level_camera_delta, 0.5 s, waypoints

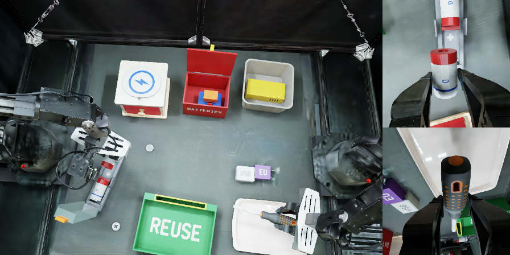R 252 834 3, -38 92 3, -28 -8 -96, 29. L -218 820 175, -3 98 -21, -94 4 34, 32. Camera 923, 1 95 30, 100 -1 0

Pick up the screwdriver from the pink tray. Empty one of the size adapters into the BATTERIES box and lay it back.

R400449545472560521486 L659442616468489471488
